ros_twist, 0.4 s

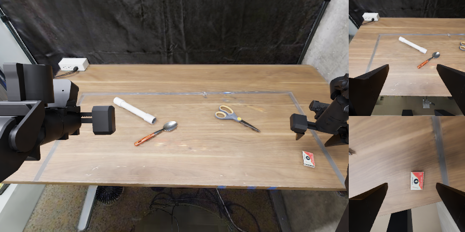R 417 -437 86, 5 -2 -100, -30 -95 1, 86. L 349 251 278, 76 0 -65, 0 -100 1, 86. Camera 23 19 632, 68 2 -73, 2 -100 -2

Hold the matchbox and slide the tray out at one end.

right_twist: {linear: {x: -0.020, y: -0.035, z: -0.058}, angular: {x: 0.10, y: 0.17, z: -0.06}}
right_gripper: {position: 0.086}
left_twist: {linear: {x: 0.000, y: 0.000, z: 0.000}, angular: {x: 0.00, y: 0.00, z: 0.00}}
left_gripper: {position: 0.086}
